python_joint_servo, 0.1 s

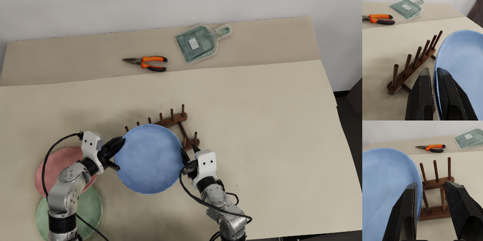R joints -32 -5 -5 -36 42 70 -19, 363 -61 171, 90 35 -25, 30 -93 -20, 28. L joints -45 41 5 1 -46 61 -23, 397 121 168, 71 -62 -34, -54 -78 30, 4. Camera 71 -33 1015, 41 -1 -91, -4 -100 0
right.servo_j([-0.551, -0.091, -0.083, -0.624, 0.728, 1.219, -0.337])
right.gripper.move(0.028)
left.servo_j([-0.782, 0.712, 0.092, 0.025, -0.808, 1.068, -0.409])
left.gripper.move(0.004)

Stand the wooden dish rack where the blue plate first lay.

right.servo_j([-0.638, -0.126, 0.148, -0.411, 0.585, 1.204, -0.370])
right.gripper.move(0.029)
left.servo_j([-0.662, 0.861, 0.215, 0.085, -0.827, 1.025, -0.558])
left.gripper.move(0.000)
